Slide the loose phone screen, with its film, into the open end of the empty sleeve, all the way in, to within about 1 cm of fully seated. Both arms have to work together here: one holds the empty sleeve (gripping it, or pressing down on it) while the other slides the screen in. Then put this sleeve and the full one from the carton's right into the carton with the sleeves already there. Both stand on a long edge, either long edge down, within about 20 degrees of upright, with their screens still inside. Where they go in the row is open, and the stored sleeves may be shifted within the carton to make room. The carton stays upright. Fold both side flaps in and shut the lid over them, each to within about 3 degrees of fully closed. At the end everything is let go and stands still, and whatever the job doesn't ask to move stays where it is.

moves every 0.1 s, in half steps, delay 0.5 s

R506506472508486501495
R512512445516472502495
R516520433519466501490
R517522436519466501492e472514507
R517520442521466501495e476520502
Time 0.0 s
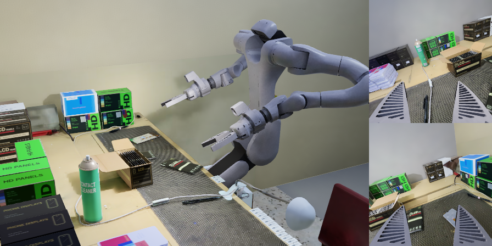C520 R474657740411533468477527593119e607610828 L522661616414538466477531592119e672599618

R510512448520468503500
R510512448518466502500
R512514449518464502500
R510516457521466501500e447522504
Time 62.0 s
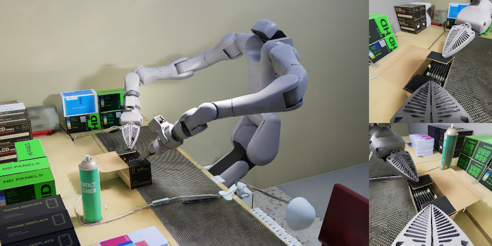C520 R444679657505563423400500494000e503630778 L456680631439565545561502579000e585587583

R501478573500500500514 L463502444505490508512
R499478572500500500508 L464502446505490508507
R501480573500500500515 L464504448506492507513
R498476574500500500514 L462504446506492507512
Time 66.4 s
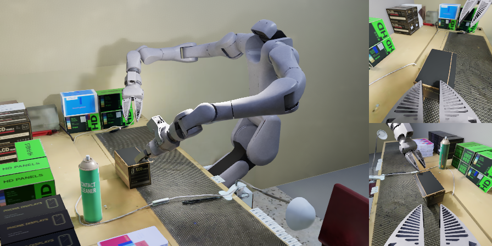C520 R442661692505563423400500494039e508616804 L458675622446565553571502570039e585589583

L531498492
L528494487
L521488489
L516488491
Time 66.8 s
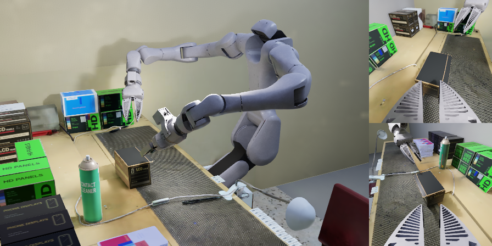C520 R442661692505563423400500494039e508616804 L463666619446565553571503570039e592584582

L512490496
L510490497
L510490497
L508490496
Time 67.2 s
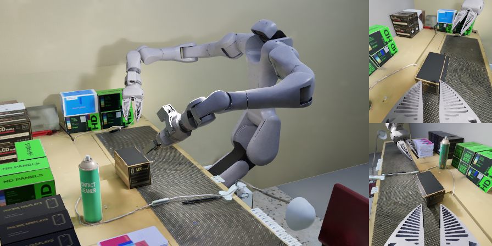C520 R442661692505563423400500494039e508616804 L468664617446565553571502570039e596584582

L507490498
L507488498
L504490500
L502494501
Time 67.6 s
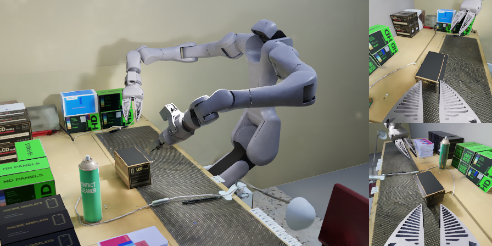C520 R442661692505563423400500494039e508616804 L470663616446566553571502570039e598582582

L499494502
L499494504
L499496504
L499496502
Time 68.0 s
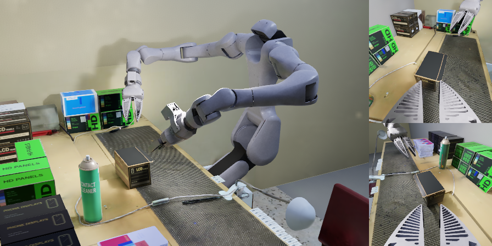C520 R442661692505563423400500494039e508616804 L472662615446566553571502570039e600582582

hold
hold
hold
hold
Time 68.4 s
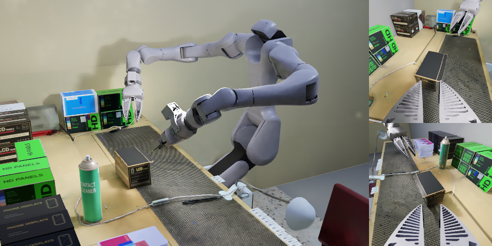C520 R442661692505563423400500494039e508616804 L472661615446566553571502570039e600581582

hold
hold
hold
hold
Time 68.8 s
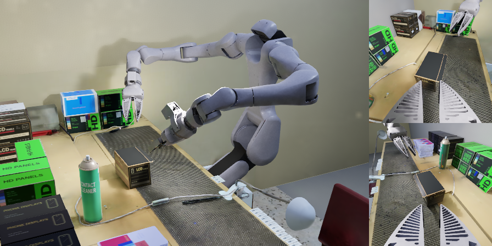C520 R442661692505563423400500494039e508616804 L472661615446566553571502570039e600581582

hold
hold
hold
hold
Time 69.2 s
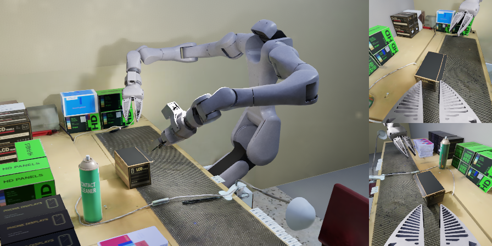C520 R442661692505563423400500494039e508616804 L472661615446566553571502570039e600581582

done
